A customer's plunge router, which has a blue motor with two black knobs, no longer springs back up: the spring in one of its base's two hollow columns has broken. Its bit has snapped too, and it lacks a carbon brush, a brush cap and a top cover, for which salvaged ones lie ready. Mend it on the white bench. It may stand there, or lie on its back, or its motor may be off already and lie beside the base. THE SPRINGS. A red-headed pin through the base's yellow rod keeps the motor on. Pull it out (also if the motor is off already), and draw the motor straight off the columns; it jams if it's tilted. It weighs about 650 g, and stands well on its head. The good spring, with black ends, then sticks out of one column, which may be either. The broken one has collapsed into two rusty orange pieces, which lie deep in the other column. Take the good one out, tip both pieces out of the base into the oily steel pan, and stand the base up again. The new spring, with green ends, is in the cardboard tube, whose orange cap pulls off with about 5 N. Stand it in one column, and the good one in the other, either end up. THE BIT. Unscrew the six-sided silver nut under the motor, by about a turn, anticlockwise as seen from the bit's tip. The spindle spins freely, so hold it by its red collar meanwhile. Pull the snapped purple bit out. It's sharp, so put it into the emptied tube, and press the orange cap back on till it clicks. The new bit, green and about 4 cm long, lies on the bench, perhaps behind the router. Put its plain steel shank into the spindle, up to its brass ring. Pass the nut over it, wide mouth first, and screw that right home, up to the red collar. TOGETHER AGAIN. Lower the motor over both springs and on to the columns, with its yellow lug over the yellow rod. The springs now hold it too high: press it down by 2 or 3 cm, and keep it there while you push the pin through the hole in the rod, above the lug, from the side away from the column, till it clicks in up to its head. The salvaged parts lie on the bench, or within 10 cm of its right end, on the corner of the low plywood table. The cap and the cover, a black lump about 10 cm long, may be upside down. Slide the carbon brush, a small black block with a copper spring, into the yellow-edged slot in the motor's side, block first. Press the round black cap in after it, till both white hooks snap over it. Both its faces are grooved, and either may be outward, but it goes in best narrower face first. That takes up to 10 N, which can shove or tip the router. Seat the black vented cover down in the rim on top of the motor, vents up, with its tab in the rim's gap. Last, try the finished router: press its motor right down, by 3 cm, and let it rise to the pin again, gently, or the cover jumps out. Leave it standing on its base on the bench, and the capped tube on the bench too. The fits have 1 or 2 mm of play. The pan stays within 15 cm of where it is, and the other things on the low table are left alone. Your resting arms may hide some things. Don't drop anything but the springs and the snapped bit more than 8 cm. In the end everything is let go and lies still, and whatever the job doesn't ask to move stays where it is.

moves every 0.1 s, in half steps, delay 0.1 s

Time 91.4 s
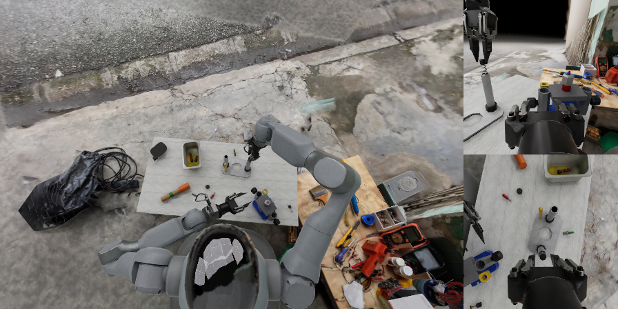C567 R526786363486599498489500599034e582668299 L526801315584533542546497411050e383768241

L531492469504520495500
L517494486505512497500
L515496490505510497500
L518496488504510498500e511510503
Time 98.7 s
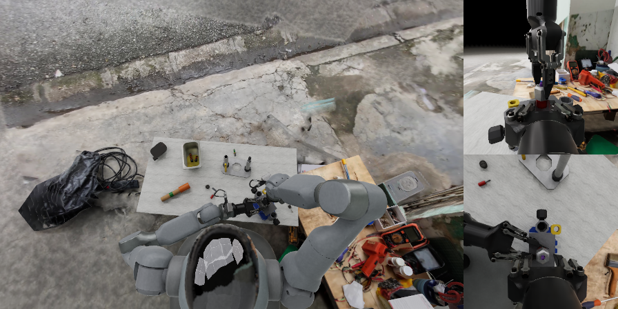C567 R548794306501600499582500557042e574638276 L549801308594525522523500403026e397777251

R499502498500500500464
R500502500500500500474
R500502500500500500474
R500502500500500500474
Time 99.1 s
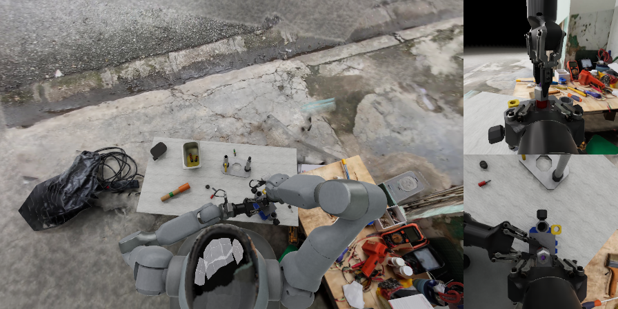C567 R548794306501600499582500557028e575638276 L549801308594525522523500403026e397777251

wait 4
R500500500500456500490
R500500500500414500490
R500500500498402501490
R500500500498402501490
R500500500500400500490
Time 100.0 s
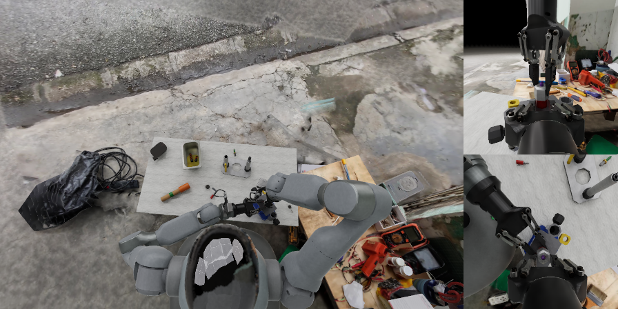C567 R548794307501600499534500594028e578639276 L549801308594525522523500403026e397777251

R500500500500400500490
R502500499500400500490
R502500499500402500490e529510498
R502500499499400498490e545516498
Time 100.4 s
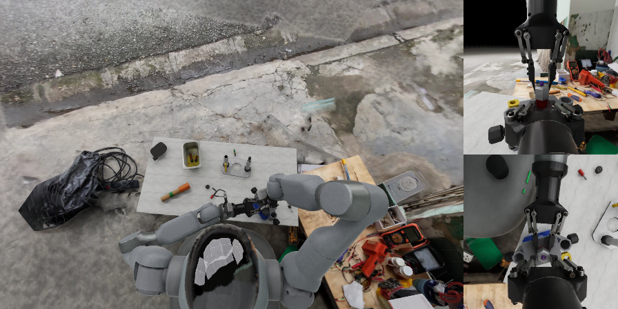C567 R548794308501600501459500591028e575638275 L549801308594525522523500403026e397777251

R499500498500402500490
R502500499500402500490
R502500499500402500490e528512496
R502500499500402500490e544520497
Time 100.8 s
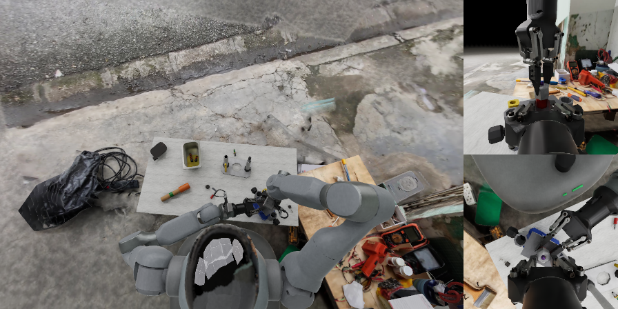C567 R547794308501600501407500538028e580640275 L549801308594525522523500403026e397777251

R500500500498402501490
R502500499500402500490
R502500499500402500490
R502500499500402500490e544526497
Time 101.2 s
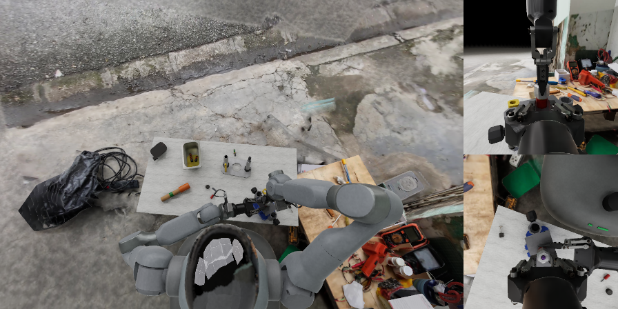C567 R546793308499600501407500463028e587643274 L549801308594525522523500403026e397777251

R500500500500402500490
R500500500500402500490
R502500499500400500490e488492500
R502500499500396500490e460474502
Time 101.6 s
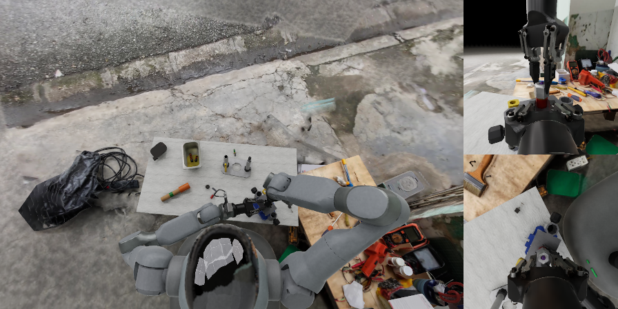C567 R546793307499600501456500410028e593647274 L549801308594525522523500403026e397777251

R502500499499396498490
R502500499499400498490
R502500499500400500490
R502500499500400500490
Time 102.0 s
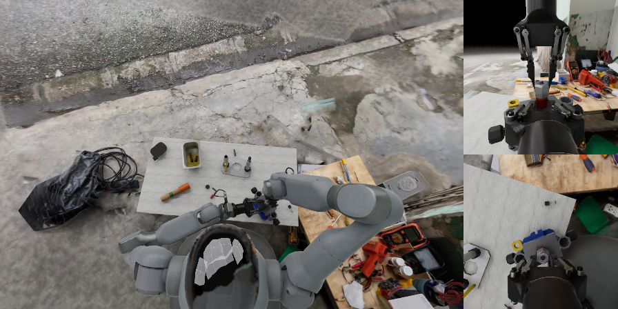C567 R546793306499600500532500405028e586642274 L549801308594525522523500403026e397777251

R503500501500400500490
R502486499500444500490
R503474501500488500490
R500448500
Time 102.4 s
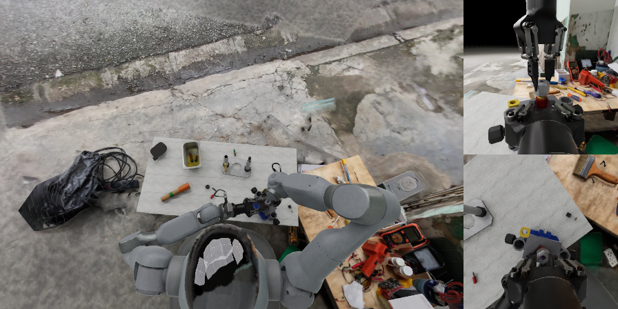C567 R547791306499600499576500435028e583639273 L549801308594525522523500403026e397777251

R500430500
R496454505
R495486503
hold
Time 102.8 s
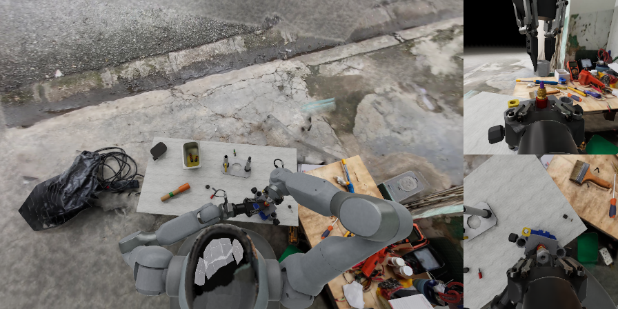C567 R547782306499600499576500435028e584635265 L549801308594525522523500403026e397777251

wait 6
R506498531 L500500500502500499521
R510498560 L500500500502500499521
R514500575 L500500500500500500518
R511514567 L473494492498500501506
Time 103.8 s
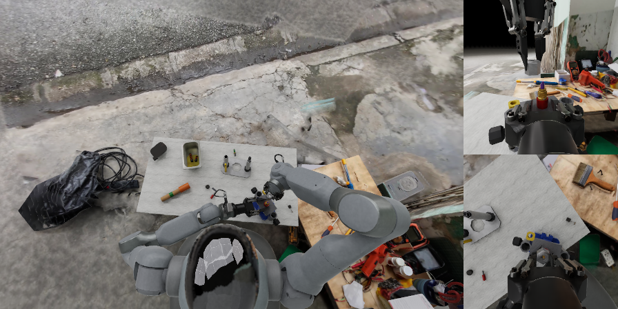C567 R548781312498600499576500435028e584636268 L549801308594525523523501403042e396777250

R511526562 L444486485
R510532560 L431480483
R508520544 L460482485
R508526539e508530535 L458492494498500508500
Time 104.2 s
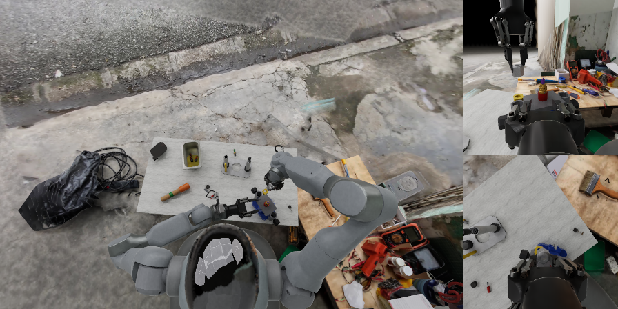C567 R549786324499600499576500435028e582642276 L539799306594526523524500403046e388771248

R509540545e506542545 L440498499493500515500
R509550550 L429498504493500517500e457460487
R507552551 L432498505493500520500e462462489
R506554549 L430502506489498522500
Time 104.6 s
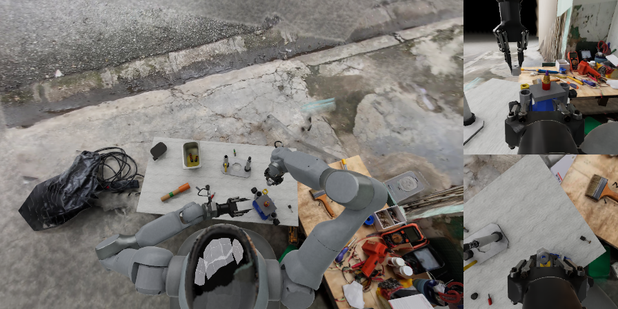C567 R551794332498600499576500435028e583649284 L526800307590537522524498403046e380764246

R507554546 L434500509491498521500
R507558542 L434502509492500523500
R506562536 L434502509492500523500
R506562528501500497490 L435502510491498521500
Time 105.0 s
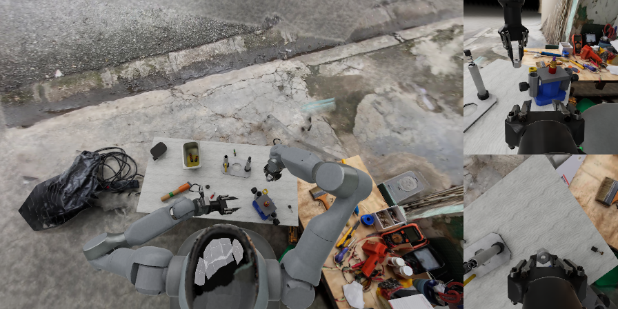C567 R552805341498600499576501435028e580658293 L511802308582554520526495404046e373755247

R502562508 L434504509491498521500
R499566489 L431504511492500523500e470442524
R498568476 L432504510491500521500e472438529
R501548481 L431506508490498524500
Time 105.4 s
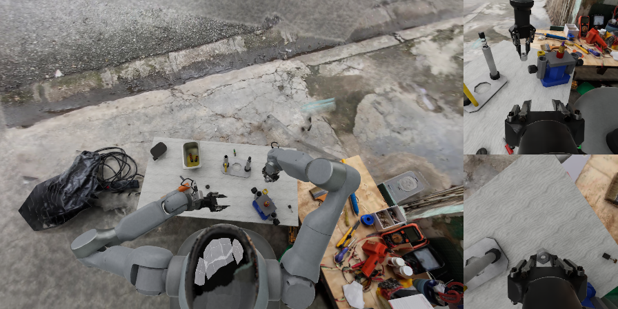C567 R552818342499600500576501435028e579666299 L497803311572568516529492405046e367744251

R501528490 L430508506490498524500
R501518502 L430510509493500524500
R501520502 L430512509490498524500
R503522501 L423514510491496525500
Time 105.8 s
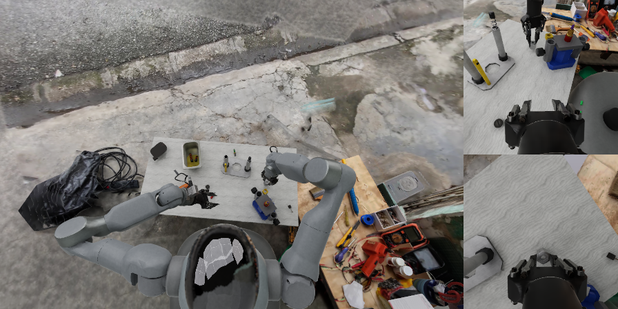C567 R552824340499600499576500435028e578671302 L483804312560579512532490406046e362724261

R503522501 L422514511491496525500
R503514501 L421514509489496526500
R504506503 L415514512490496528500e520384544
R504502503 L416514514492496527500e525392541
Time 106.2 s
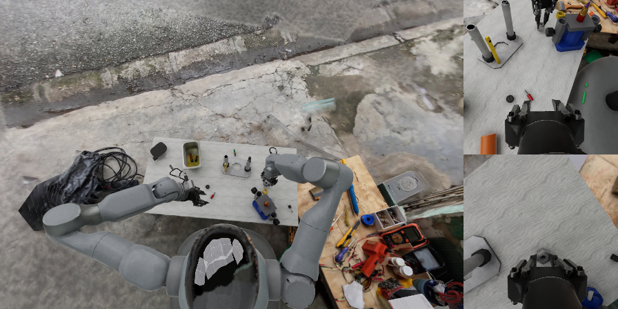C567 R552827340499600499576500435028e578673303 L469806314545589508536490407046e363704269

R503502501500500500524 L416512514492496527500
R503502501500500500524 L422510511494496526500
R503502501500500500520 L426510511493496524500
R503502501502500499506 L426512511493496524500e548420538
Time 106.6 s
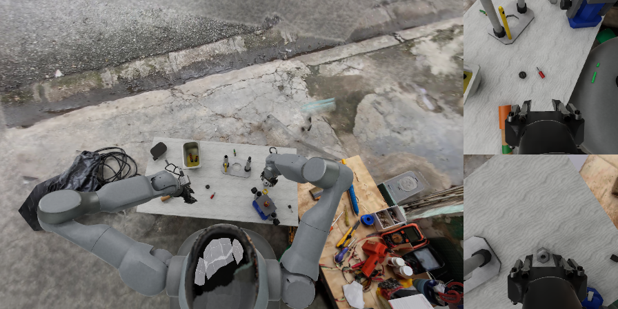C567 R552826340499600499576500435047e578673303 L454808317528596504540492409046e369685277

L423510513494496526500e553422539
L423510513494496526500
L424510512493494524500
L426508511493494524500e562446539
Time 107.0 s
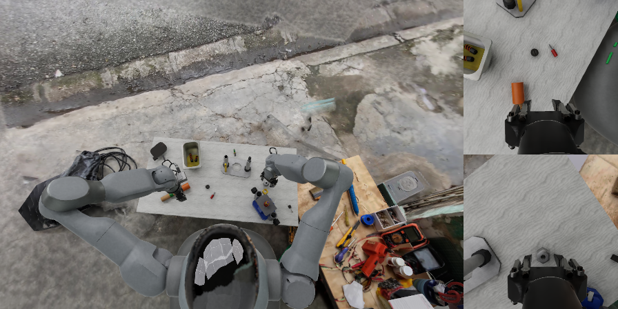C567 R552827340499600500576500435049e578673303 L439810319511599499544495410046e378672284

L432506512492496523500e565448540
L455504509495498516500
L463504507498498513500
L464506501495498512500e547474524
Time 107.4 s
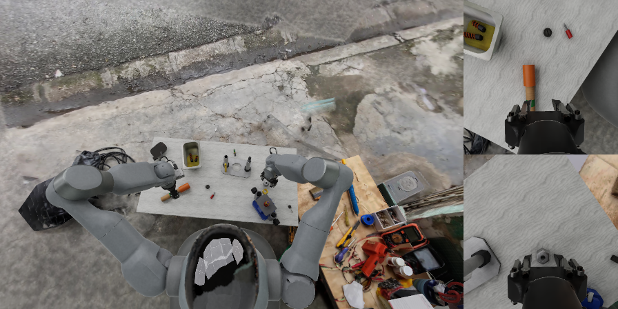C567 R552827340500600500576500435049e578673303 L427811321497600495547497412046e388664290

L466506505497498511500e559468529
L469502506499498510500
L474502503498498508500
L479502503497498506500e547480520
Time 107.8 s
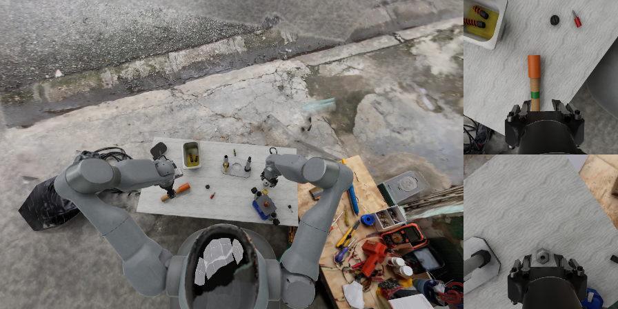C567 R552827340500600500576500435049e578673303 L421812321490599493548499412046e396660294

L485502501e561474524
L481500503498500505500
L482502501498498505500
L487502501498498505500e548486517
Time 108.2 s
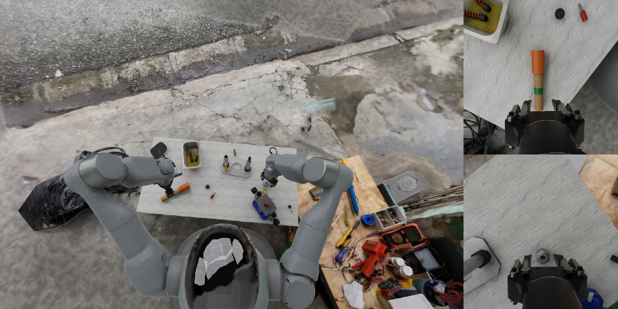C567 R552827340500600500576500435049e578673303 L418812322487599492549499413046e405657297

L488502500e561482519
L489500501
L492500498
hold
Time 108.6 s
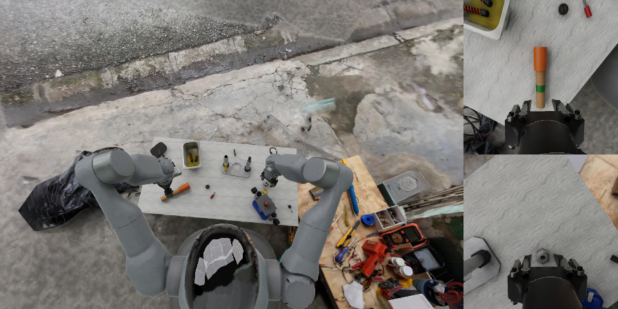C567 R552827340500600500576500435049e578673303 L417813322485599492549500413046e411655300

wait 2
L499526498
L498546501
L499540498e520526528
L501530502e524520523
